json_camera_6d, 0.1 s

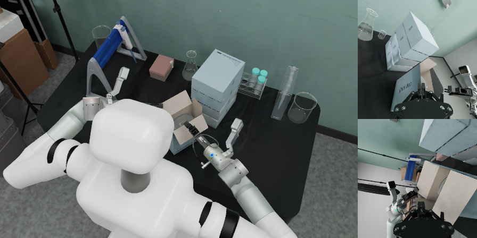R 30 20 1202, -56 -62 55, 32 45 83, 0. L -73 -50 1268, 92 -6 39, 40 11 -91, 1. Camera 1255, 0 -55 -83
{"right": {"position": [0.030, 0.020, 1.202], "rotation": [0.764, -0.643, 0.054, 0.321, 0.451, 0.833], "gripper": 0.000}, "left": {"position": [-0.073, -0.050, 1.268], "rotation": [-0.012, -0.992, -0.126, 0.399, 0.111, -0.910], "gripper": 0.001}}

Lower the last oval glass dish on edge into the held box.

{"right": {"position": [0.031, 0.014, 1.187], "rotation": [0.659, -0.752, -0.026, 0.456, 0.371, 0.809], "gripper": 0.000}, "left": {"position": [-0.073, -0.050, 1.268], "rotation": [-0.012, -0.992, -0.126, 0.399, 0.111, -0.910], "gripper": 0.000}}
